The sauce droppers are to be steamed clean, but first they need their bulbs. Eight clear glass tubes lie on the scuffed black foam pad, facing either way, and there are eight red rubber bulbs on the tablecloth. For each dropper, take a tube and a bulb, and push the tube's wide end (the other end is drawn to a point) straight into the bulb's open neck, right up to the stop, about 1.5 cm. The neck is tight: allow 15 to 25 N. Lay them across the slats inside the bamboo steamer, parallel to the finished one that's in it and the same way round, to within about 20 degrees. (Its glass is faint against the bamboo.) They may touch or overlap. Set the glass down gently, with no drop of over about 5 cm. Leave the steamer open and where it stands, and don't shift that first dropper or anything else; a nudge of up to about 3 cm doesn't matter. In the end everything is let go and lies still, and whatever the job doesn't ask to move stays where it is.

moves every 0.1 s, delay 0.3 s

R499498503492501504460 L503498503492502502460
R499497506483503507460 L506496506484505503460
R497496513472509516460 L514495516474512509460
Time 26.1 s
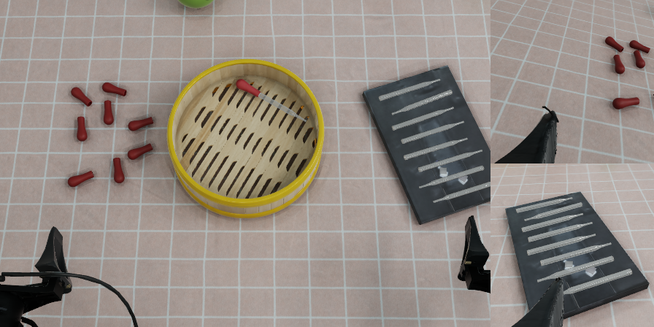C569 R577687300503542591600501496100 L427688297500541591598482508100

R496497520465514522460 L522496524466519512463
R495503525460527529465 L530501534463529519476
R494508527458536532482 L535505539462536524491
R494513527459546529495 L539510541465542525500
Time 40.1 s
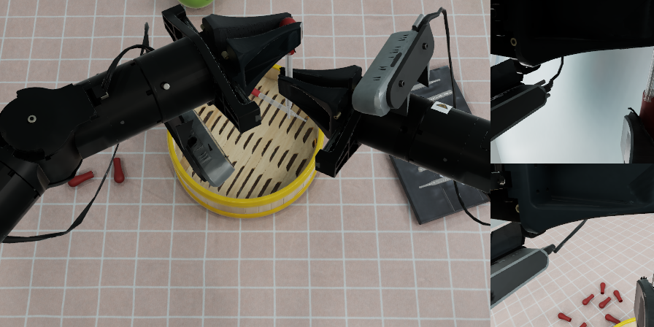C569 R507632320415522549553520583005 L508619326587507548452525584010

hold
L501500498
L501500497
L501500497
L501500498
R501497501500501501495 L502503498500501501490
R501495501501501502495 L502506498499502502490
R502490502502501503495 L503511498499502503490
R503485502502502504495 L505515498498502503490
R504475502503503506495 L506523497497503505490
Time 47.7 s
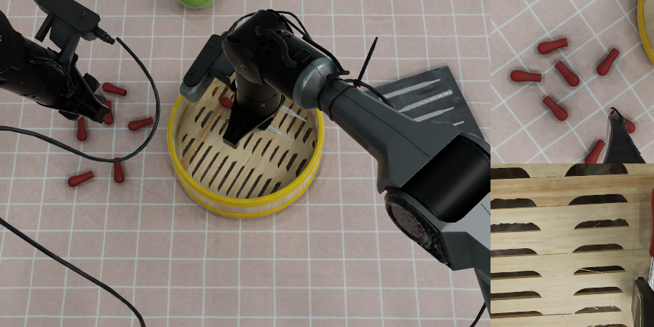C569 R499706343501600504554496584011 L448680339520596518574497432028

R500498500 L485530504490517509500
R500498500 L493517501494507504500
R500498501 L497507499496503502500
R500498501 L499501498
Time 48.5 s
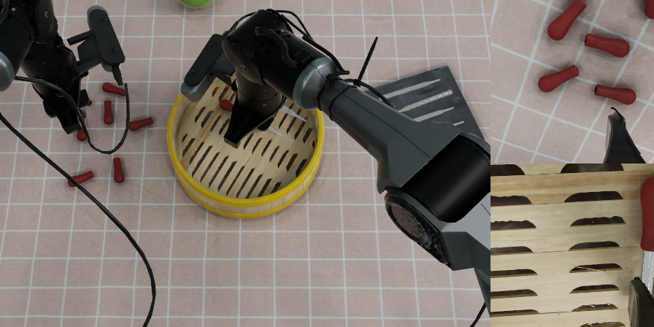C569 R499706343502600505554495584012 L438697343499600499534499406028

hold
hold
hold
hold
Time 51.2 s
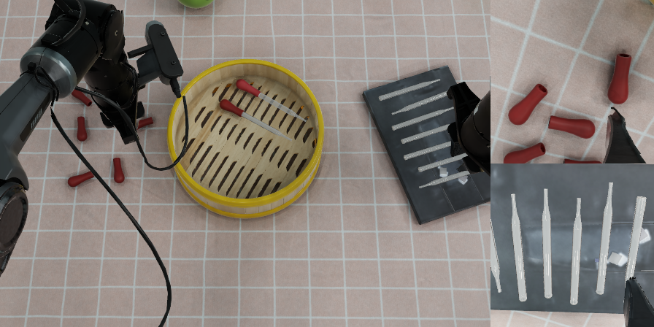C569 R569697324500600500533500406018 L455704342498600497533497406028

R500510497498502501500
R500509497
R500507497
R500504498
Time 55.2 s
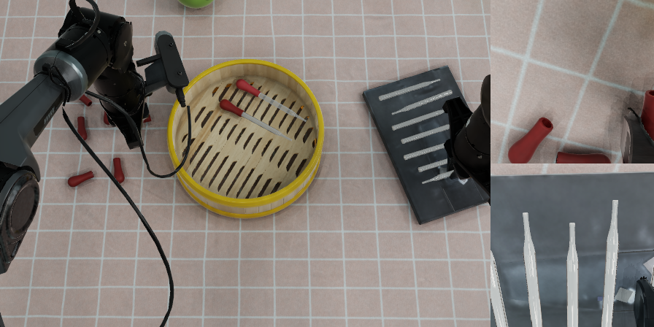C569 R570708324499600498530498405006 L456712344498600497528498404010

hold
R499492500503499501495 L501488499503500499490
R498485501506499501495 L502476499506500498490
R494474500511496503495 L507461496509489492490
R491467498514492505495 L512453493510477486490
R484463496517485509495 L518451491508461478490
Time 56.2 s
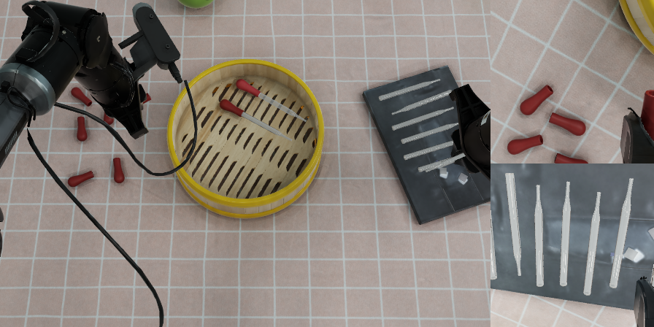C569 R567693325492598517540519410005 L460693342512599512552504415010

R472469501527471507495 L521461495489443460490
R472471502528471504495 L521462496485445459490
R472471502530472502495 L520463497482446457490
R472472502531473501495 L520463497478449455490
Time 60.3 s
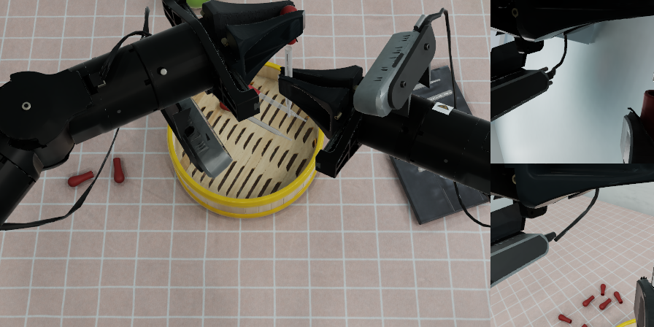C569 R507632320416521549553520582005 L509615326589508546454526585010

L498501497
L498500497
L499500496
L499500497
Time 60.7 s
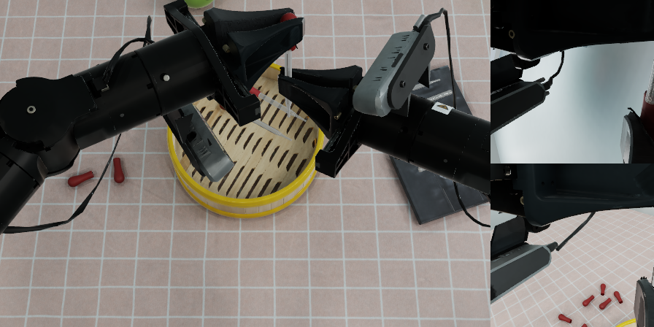C569 R507632320416521549553520582005 L509618327588508546453527584010

L499500497
L499500497
L499500497
L499500497
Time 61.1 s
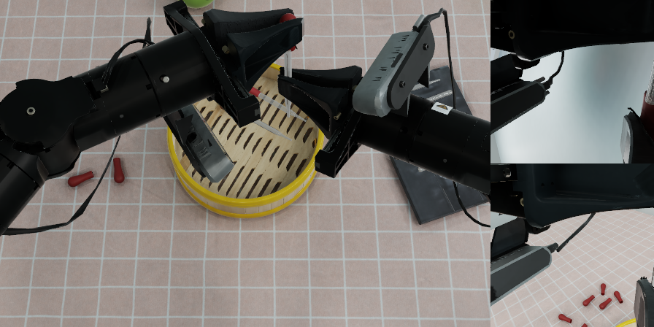C569 R507632320416521549553520582005 L509618326588508546453527584010

L499500498
hold
hold
hold
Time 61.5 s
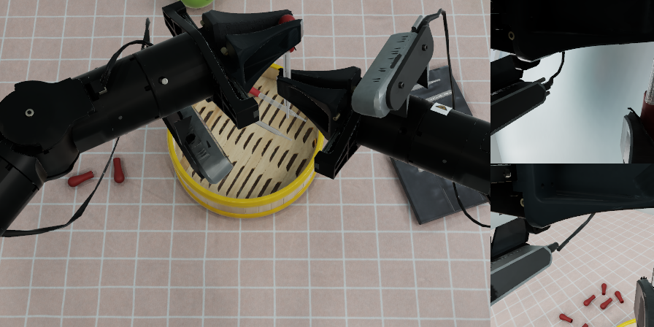C569 R506632320415521549553520583005 L508618326588508546453526585010

L499499498
L498499496
L499500496
L500500497
L501500498
hold
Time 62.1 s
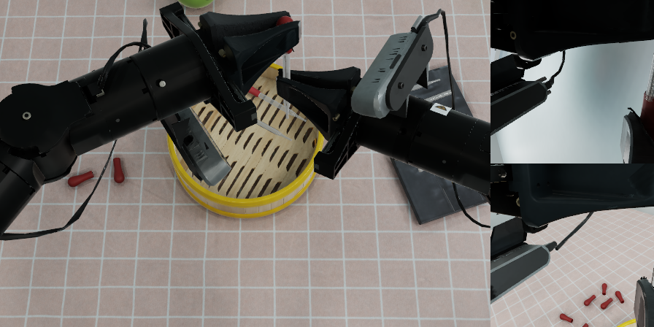C569 R506632320415521549552520583005 L508618326588507547453525585010

hold
hold
hold
hold
hold
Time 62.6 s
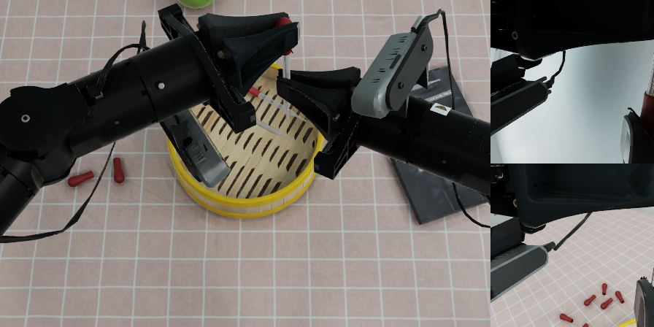C569 R506632320415521549552520583005 L508618325588507547453525584010

hold
L502500498
L502500499
L502500499
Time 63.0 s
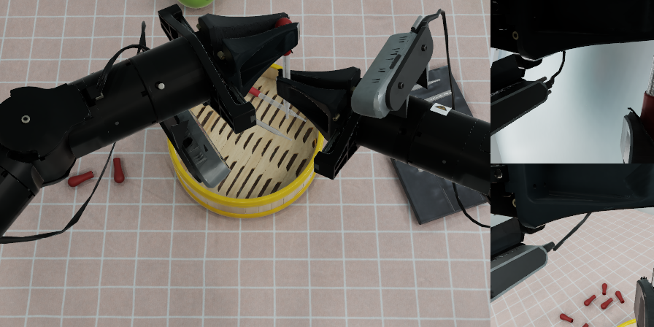C569 R506632320415521549552520583005 L508618325588508547453525584010

L502500499
R501497500501500501495 L502503499
R501494501 L503506499499501501490
R501490501502501503495 L504511499498502502490
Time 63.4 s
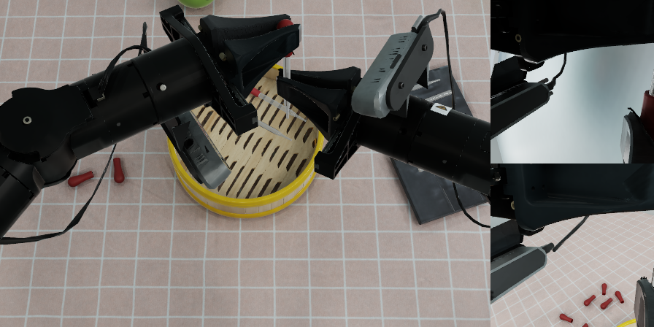C569 R506632320415521549553520583005 L508618325588508547453525584010

R502485501502501504495 L505516498497502503490
R503476501503502506495 L507524497496503505490
R505467501504503508495 L509533497495504507490
R507457501506503510495 L511543495494506509490
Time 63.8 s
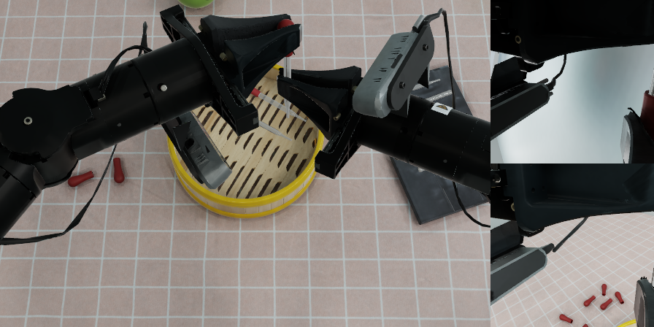C569 R506632320415521549552520583005 L508618325588508547452524585010

R508447502507504512495 L513553493493507511490
R510440501508505513495 L513560492492508512490
R511433501509506514495 L514565491492509513490
R512431500510506515495 L513566489491509513490
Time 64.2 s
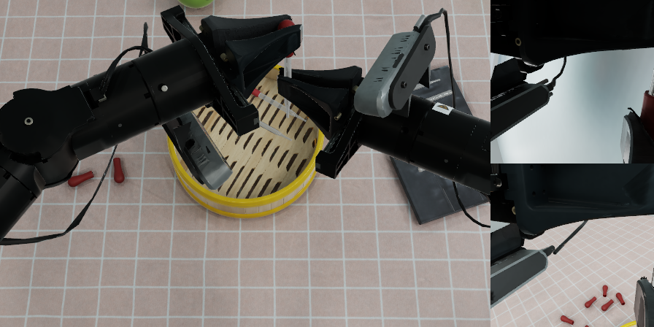C569 R506631320415520549552521583005 L508618325588508547453524585010

R513429500511506515495 L513569488490509514490
R513431500511506515495 L513568488489509514490
R513431500511506514495 L513567489489509513490
R513432500511506514495 L513566489489509513490
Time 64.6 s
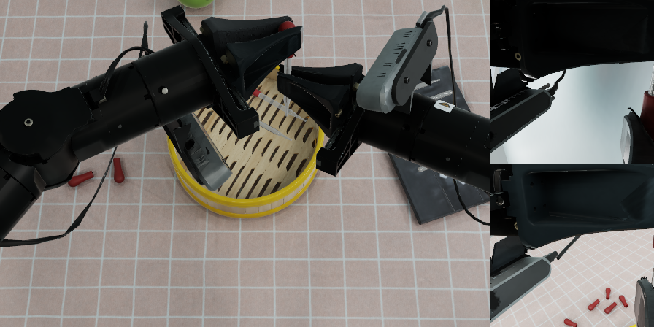C569 R506630320415519548552522583005 L508618325588507547453522585010

R513432500511506514495 L513566489490509513490
R513432500511506514496 L513566489490509513490
R513432500511506514495 L513566489490509514490
R508456501508504509496 L509548492492506509490
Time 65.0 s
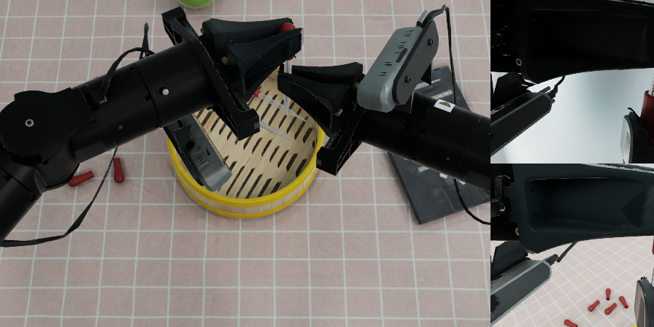C569 R506630320415519548552522582005 L508618324588508547453522585010

R503482504504502503496 L505534497493503505490
R500503504501501498496 L500518500495500502490
R498522504498499493496 L496501503497498498490
R498521504498499494496 L498507505496499500490
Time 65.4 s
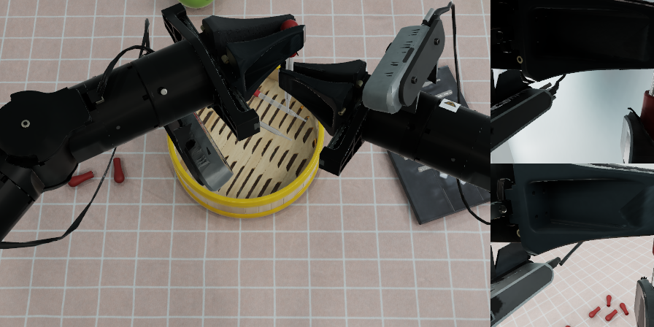C569 R507627319414517549551521583005 L509615323589505546454521586010

R498518504498500495495 L499512505496499501490
R498518504498500495496 L499512505496499501490
R498518504498500495496 L499512505497499502490
R498518504498500495496 L499512505497499502490
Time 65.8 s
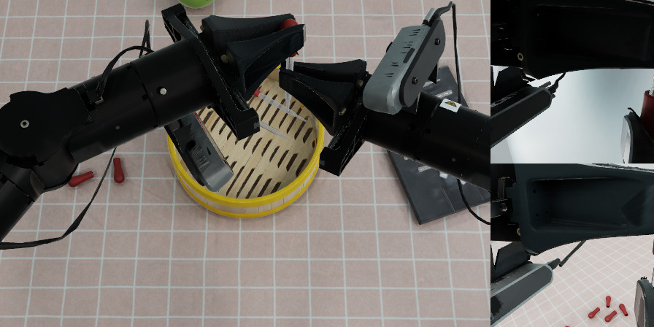C569 R507626319414517549551521583005 L509615323589504546454523586010

R498519504498500495496 L499512505497499502490
R498518504498500495496 L499511505498499502490
R498516503498500496495 L500510504
R499513503498500497496 L501507503
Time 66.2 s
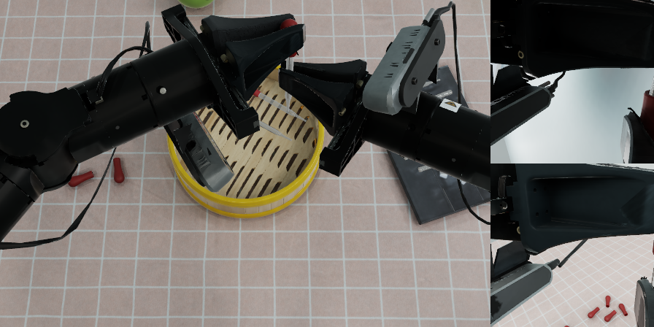C569 R507627319414517549551520583005 L509615323589505546454524585010

R499510501 L501504502
R499506500
R499505499
R499503499
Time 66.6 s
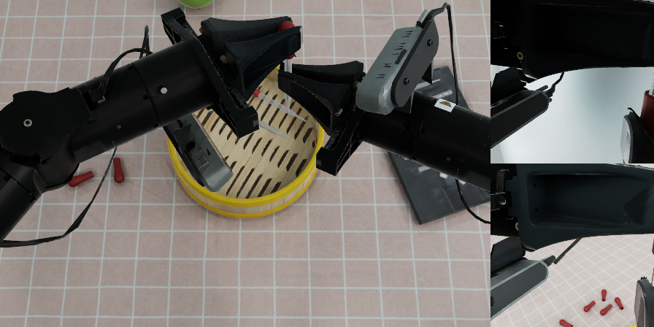C569 R506629320415520549552519583005 L508618325588507547453526585010

R499503499 L500498499
R499502499 L500498499
R499502499 L500498499
R499502499 L500498499
R499502499 L500498499
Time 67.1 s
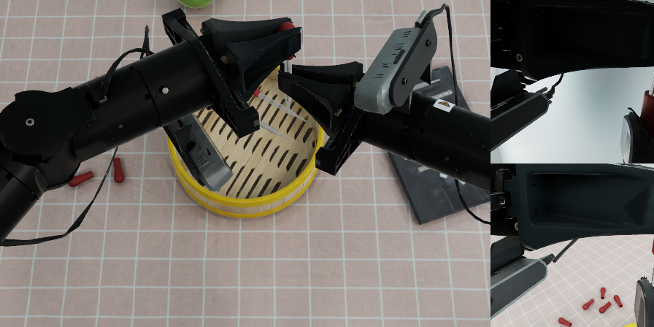C569 R507630320415520549553519583005 L508619325588507547453525585010

L500497499
L500497499
L500498499500500499519
L500497499500500499519
L500497499500500499514
R499501498 L500494500
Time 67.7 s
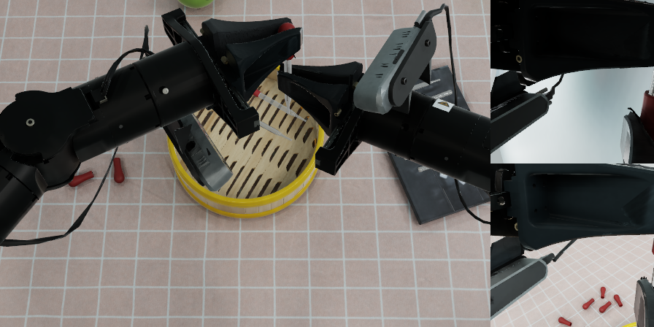C569 R506630320415520549553520583005 L508619325588508547453525585013

R499501498 L499494501
R499501498 L499495501
L499495501
R503507497498500499495 L490495496501498499500
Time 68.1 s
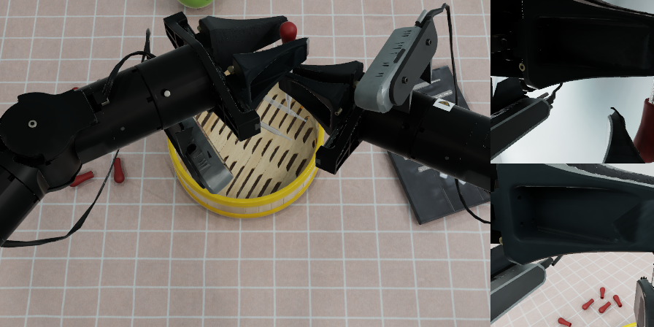C569 R507630321416520550553520582005 L508620324588508547453525585028

R506512496497501498495 L480496492501497499500
R507528502493499493495 L465508490501494502500
R507539508490497488495 L454521490502491505500
R502553518484492476495 L452538494510493517500
R496562527480486467495 L453549498518495528500
R495562532480486457495 L458555501524501538500
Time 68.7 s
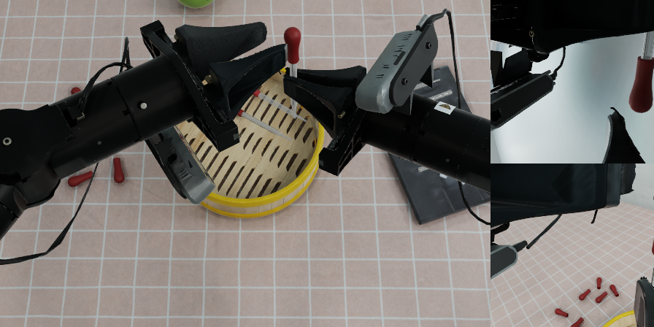C569 R508635322417526549555521581005 L502620322586508550450524583028

R497561534481487451495 L462556503526504544500
R500561534486494447495 L465555503525510547500
R500561532490500445495 L467554503524514548500
R502566528493504451495 L469554503521519549500
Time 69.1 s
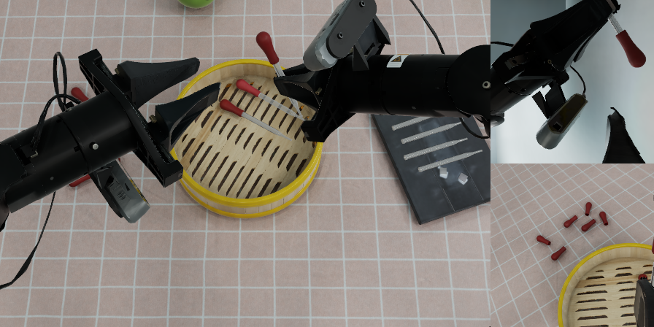C569 R506654332428563530551518584005 L487634322579523557443493582028

R504569525495506457495 L470555505519522549500
R505568516493505470495 L470555506516526549500
R505563509492503480495 L470551507514530548500
R503550503492501488495 L470550508510533547500
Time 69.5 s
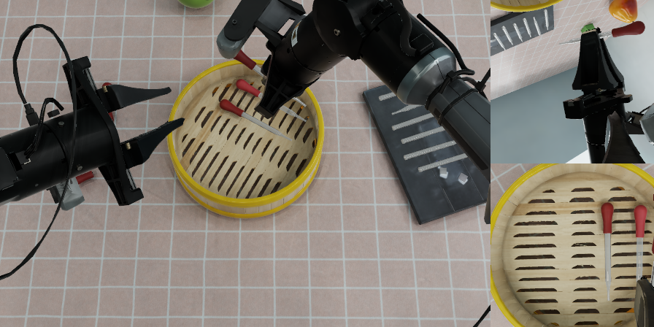C569 R503677343475595517553499585005 L477651322570549553474449582028

R501540501494500492495 L470550508508535546500
R501526501496500495495 L470551507504538543500
R500517502498500496495 L471551507501540542500
R500507502 L471553506496541539500
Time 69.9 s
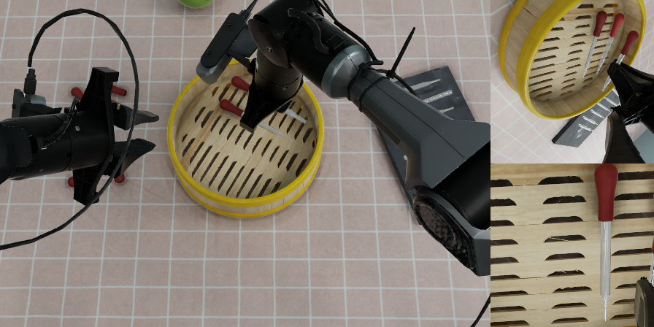C569 R504700345498600507554495584005 L469667323553575539532440573028

R500502502 L470554507493541538500
R500498501 L472552506490536532500
R500498502 L474549506489531528500
R500498502501500499514 L480540505489520519500
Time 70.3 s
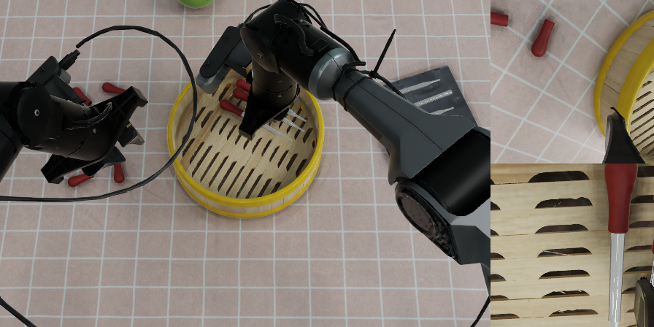C569 R504706346501600503554496584005 L460685325527594519581467548028

R500497502501500499507 L485531503491511512500
R500498501 L491518501494505506500
L494508501498503503500
L496502502
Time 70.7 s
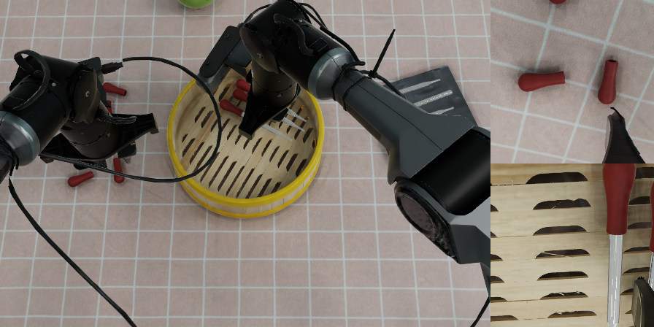C569 R504706346501600504554496584011 L453701326504600501597496523028

L496500502
L496501502
L496501501
L496501501
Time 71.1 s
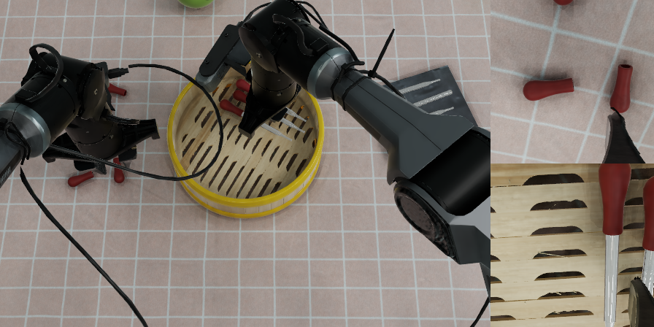C569 R504706346502600504554495584012 L452704326502600497598499520028

L497501501
L499500500
hold
hold
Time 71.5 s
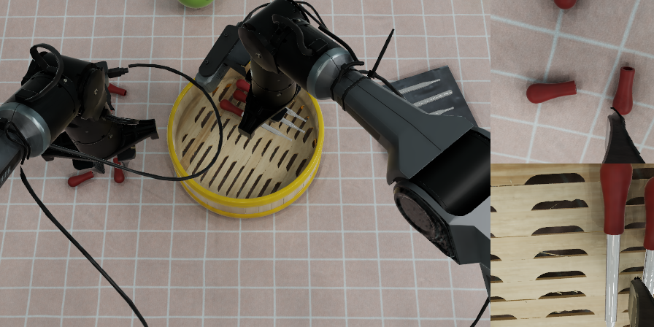C569 R504706346502600504554495584012 L452704327501600497598500519028

hold
R501488499502500502500
R502476499504501503500
R518463495505496503507
R534455490505491503507
R556463485504479500500
R572473483503469498500
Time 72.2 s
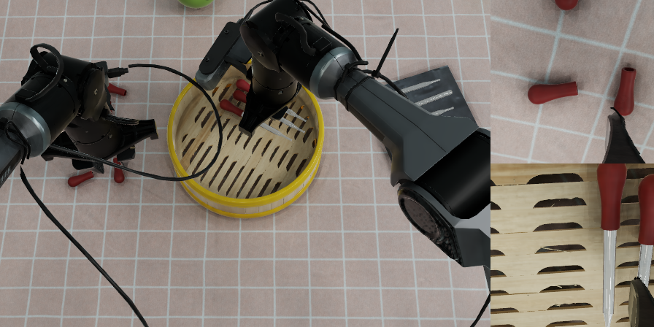C569 R504704346501600505554495584012 L452704327500600497598500519028

R579487481502461496500
R579496480502457496500
R578504480502457497500
R578510479501459497500
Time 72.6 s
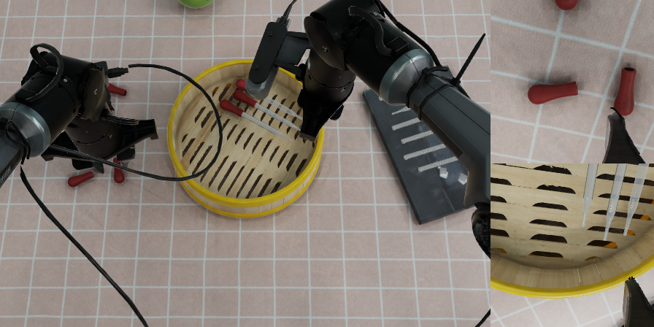C569 R523690340500600508532492594019 L452704327500600497598500519028

R569516481499468498500
R561521482496476498500
R542524488494487499500
R527524492494493500500
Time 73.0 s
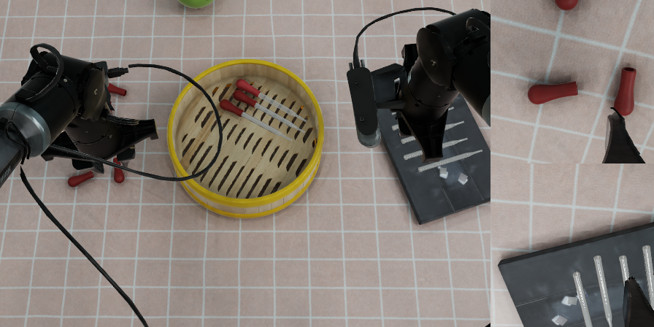C569 R550692332501600507486493599019 L452704327500600497598500519028

R512517496496498501500
R505512497
R501506497
R500505498
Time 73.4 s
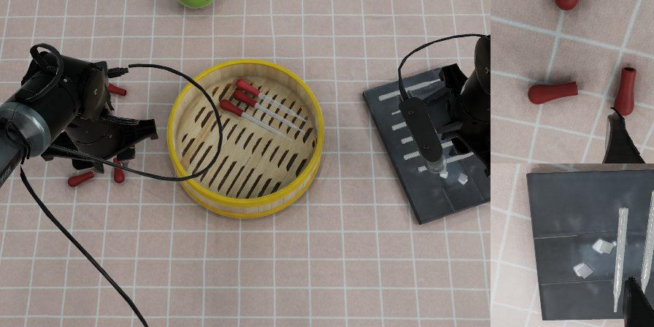C569 R564698328502600501470500595019 L452704327500600497598500519028

R500505497
R500505497
R500504498
R500502499
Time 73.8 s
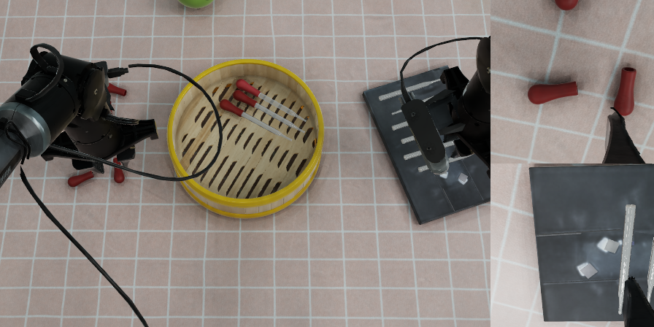C569 R565699328502600500470500595019 L452704327500600497598500519028

hold
hold
hold
hold
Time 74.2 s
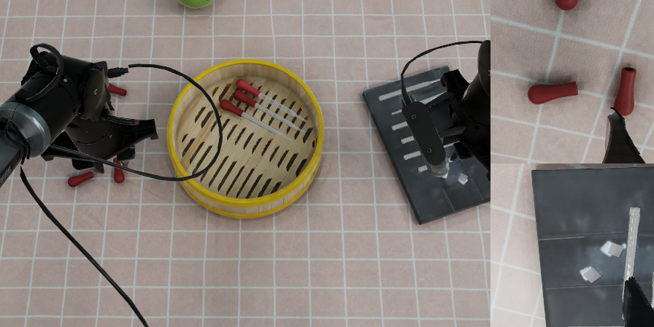C569 R565700327501600500470501595019 L452704327500600497598500519028

R501509500 L500509499
R502519499500498500500 L500518498500502500500
R502525499 L501526498
R501527499 L501530499
R501522500 L501526500
R500518500 L501522501500502500500
